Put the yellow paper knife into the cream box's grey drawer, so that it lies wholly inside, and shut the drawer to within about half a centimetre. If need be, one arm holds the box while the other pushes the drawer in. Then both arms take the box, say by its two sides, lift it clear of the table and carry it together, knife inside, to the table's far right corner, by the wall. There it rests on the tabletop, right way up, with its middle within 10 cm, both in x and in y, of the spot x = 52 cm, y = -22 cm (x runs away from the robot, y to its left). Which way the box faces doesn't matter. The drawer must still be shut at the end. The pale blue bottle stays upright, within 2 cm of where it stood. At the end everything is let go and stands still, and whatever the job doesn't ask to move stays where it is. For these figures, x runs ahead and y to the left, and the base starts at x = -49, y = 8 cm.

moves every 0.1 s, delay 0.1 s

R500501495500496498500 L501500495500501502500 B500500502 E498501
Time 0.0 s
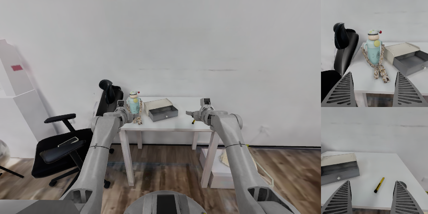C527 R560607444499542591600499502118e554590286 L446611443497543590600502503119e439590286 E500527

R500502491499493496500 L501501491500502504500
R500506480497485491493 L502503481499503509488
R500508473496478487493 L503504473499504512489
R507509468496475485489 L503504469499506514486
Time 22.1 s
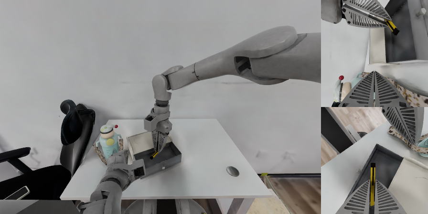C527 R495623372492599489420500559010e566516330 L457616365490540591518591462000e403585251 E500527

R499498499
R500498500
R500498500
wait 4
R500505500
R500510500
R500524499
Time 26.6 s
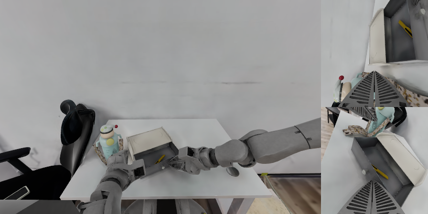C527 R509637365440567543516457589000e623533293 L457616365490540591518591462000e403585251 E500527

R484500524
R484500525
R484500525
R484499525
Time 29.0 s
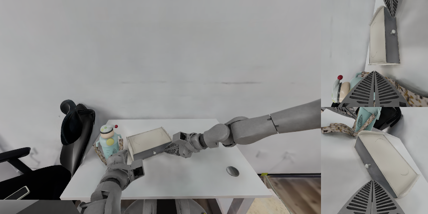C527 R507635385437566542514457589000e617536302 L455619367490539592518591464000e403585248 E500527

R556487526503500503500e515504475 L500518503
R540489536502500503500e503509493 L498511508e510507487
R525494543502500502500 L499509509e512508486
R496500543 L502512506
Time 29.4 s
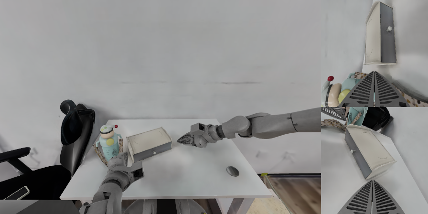C527 R525629398434561544516454588000e620537297 L455624369490540591519591463000e405587243 E500527

R475503543501499501500 L500509509
R467504537 L499506510
R471506532500499501500 L499504510e508505496
R479505521e475517516 L499503507e509505494
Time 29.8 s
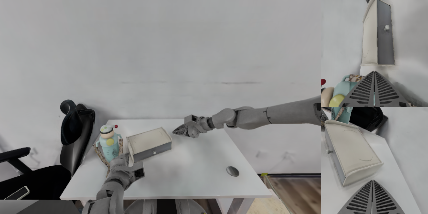C527 R517628416433559545516453587000e610542308 L454628372490540591519591462000e408588242 E500527

R487505512 L501504502
R497509503 L500502501
R500506500
R501503499
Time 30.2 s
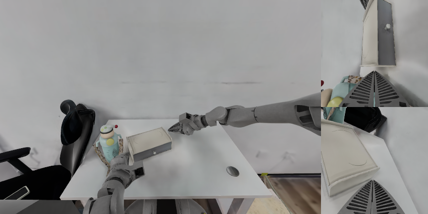C527 R512629420432559544516453587000e604546312 L455629374490540591519591462000e409589240 E500527

R502502500
R502502500
R501502500
hold
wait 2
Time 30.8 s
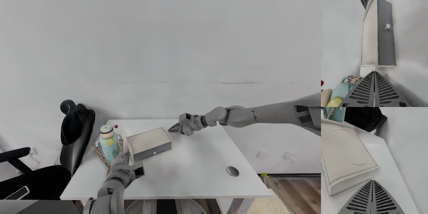C527 R513629420432559544516453587000e604546312 L454629374490540591519591462000e409589241 E500527

hold
R499500499 L500500503
R497500498 L500500506
R494500498 L499500511
R493500498 L498500515
R492499497 L498499515
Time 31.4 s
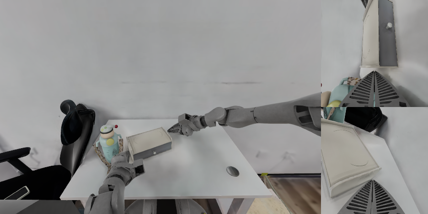C527 R511630420432559544516453587000e604546312 L454629377490540591519591462000e410590243 E500527

R493499498 L499499513
R492499497 L502499511
R491499495 L506499509
R492499495 L507499506
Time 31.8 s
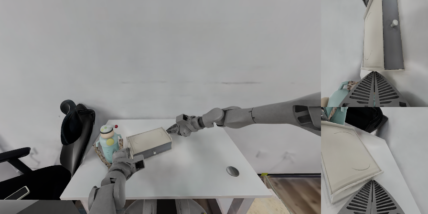C527 R508630419433559544516453587000e604546312 L454629382489540591519591462000e410590246 E500527

R492499493 L507499505
R492499492 L507499502
R492499492 L508499500e505503498
R492499492500497501500 L508499500e505503498
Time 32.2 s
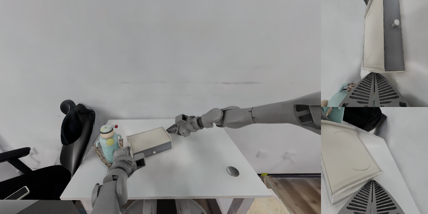C527 R508630419434559546518453586000e604545312 L453629383488540591519591462000e412591248 E500527

R491499492500497501500 L508499500
R491499492 L508499500
R491499492 L507499500
R491499492 L507499500
R491499492 L508499500
R491492492 L507492500
R491485492 L507486500
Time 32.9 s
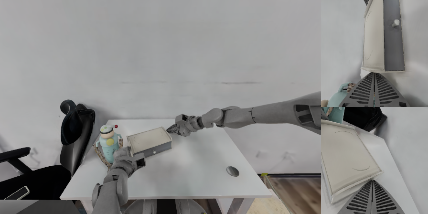C527 R508630419434559546517452586000e604544312 L454629383488541591519590462000e412592248 E500527

R491472492 L507472500
R491462493 L508461501
R492467494 L508466502
R491476494 L507475502
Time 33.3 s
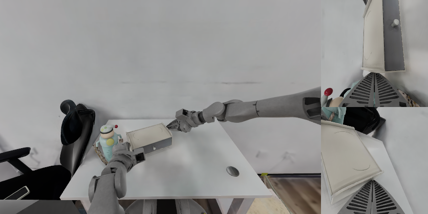C527 R509621419434559546517452586000e607540311 L454620383488541590519590461000e411591250 E500527

R491487493 L507486500e504503499
R490492493 L507492500e505503497
R491495493 L507496500
R490495493 L507496500
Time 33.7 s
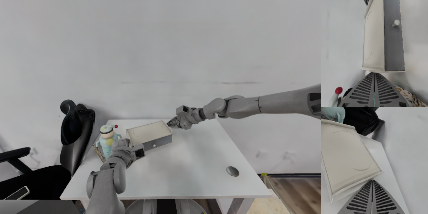C527 R509617419434560546517452586000e608538311 L454616383488541591520590462000e411591251 E500527

R490495493 L507496500
R490495493 L507496500
R490495493 L507496500
R490495493 L507496501
R495495494 L511496503
R499495495499499501500 L515496506501503500500
R511495498499502501500 L526498514500506500500
R521496500499504502500 L535498519500508500500
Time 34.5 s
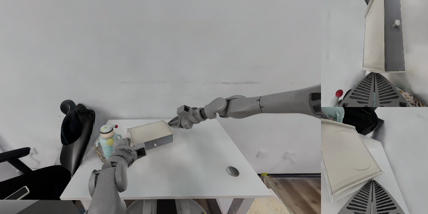C527 R511617420435560547518452586000e609538310 L456616385489541591519590462000e413592253 E500527

R534497503500506502500 L546498527501511500500
R541497505500507502500 L553498532501512500500
R545496506500508502500 L557496534501513500500
R547495507500509502500 L559494536501513499500
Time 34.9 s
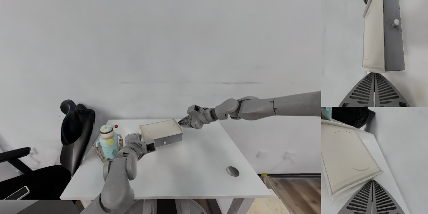C527 R530618424441560554528452583000e614537305 L471617396500541591514590459000e416592262 E500527

R546495508500509502500e513506481 L560494536501513499500
R546496508500509502500e511508482 L561494536502513500500
R547504504499508501500 L561494535502513500500
R548506504498508501500 L563494535501514499500
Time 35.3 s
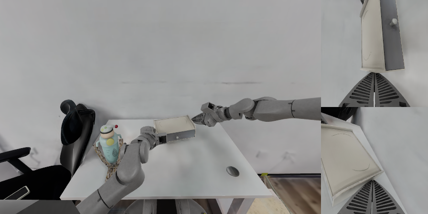C527 R553616430450559564541452577000e620538298 L490618410513542590508590457000e423591276 E500527

R546499508499509502500 L563492535502514499500
R544498509500509502500 L563492534502513499500
R545498510501509502500 L565493534501513499500
R545497511501509502500 L565493534501514499500
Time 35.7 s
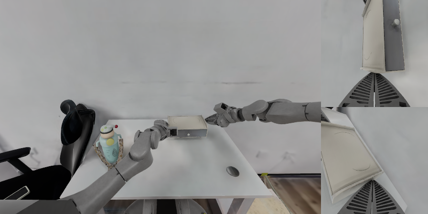C527 R576619433461560570553453571000e622539294 L511619425527542587501590456000e431587290 E500527

R541500511501508501500 L563495532502513500500
R539504511500508501500e497512499 L561499530502512500500
R521512507500505502500e495516502 L544507519501509499500
R506528498 L528512508501506499500
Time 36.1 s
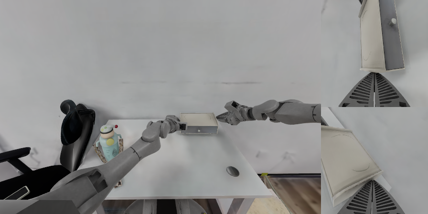C527 R596618439471559575562452562000e622542293 L530621438539542582495590457000e441579304 E500527

R494528496 L516515500501503499500
R489520498 L512515497
R488513498 L511510496
R489508499 L512506495
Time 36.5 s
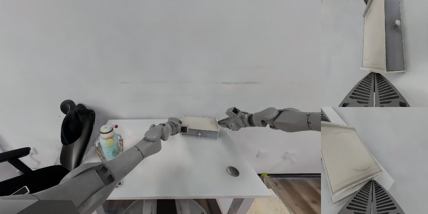C527 R599628439472560575563453562000e619546294 L533628441541541582494590458000e444577306 E500527

R489502500 L512501494
R488499500 L512500494
R488499499 L512499494
R488499499 L511499494
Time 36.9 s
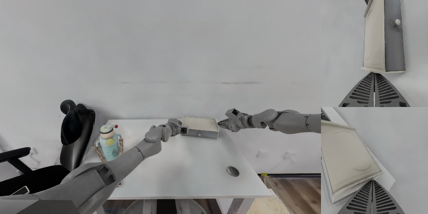C527 R599630439472560575563453562000e619548295 L533629441541540582495591458000e445577306 E500527

R488499499 L511500494
R488499499 L512499494
R488499499 L512499494
R488499499 L511500494
R492499499 L507500495
R497499498 L503499495
R502499497 L497499497
R508499497 L491499499
R512488491501500500515 L486490494500501500515
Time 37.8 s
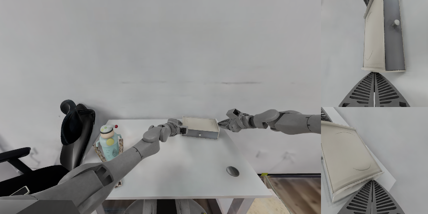C527 R599630438470560574562453563000e619547294 L533628440543540581494591458000e442577306 E500527

R512476486501500500515 L485480486500501500515
R514465484501501500531 L485473482500500500531
R513463483500501500521 L485473480500499501521
R509470486500500500518 L490479485501499500518
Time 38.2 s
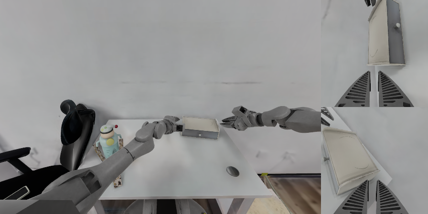C527 R603621432469559575562453563026e624543288 L528620435544541580494590457027e435579302 E500527

R507479491501500500509 L493486490501499500509
R504490496500500500505 L495495495
R502496499 L497497499
R501498500 L497499500
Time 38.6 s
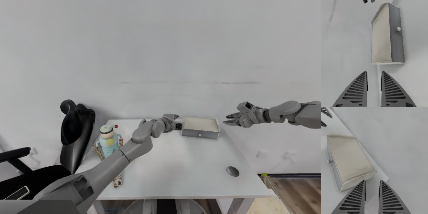C527 R605614429469559574562454563038e627539283 L526615431544540580494590458039e432581299 E500527

L498499500
L498499501
L498499501
hold
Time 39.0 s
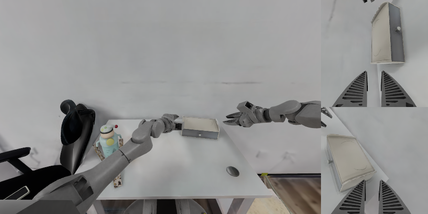C527 R605614429469559574562454563038e627539283 L526615431543540581494590458039e432581299 E500527

hold
hold
hold
hold
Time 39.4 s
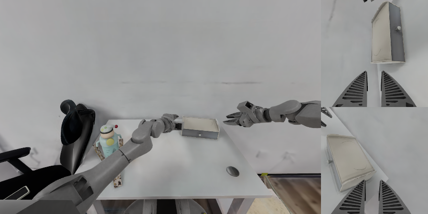C527 R605614429469559574562453563038e627539283 L525615431543540581494591458039e432581299 E500527

hold
hold
hold
hold
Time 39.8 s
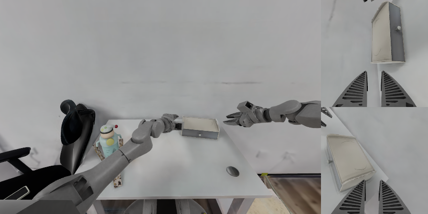C527 R605614429469559574562454563038e627539283 L525615431543540581494591458039e432581299 E500527

hold
hold
hold
hold
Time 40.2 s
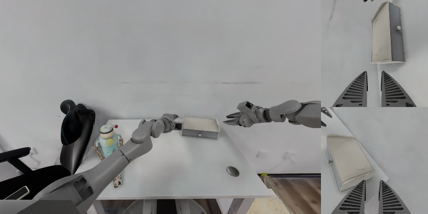C527 R605614429469559574562454563038e627539283 L525615431543540581494591458039e432581299 E500527

done
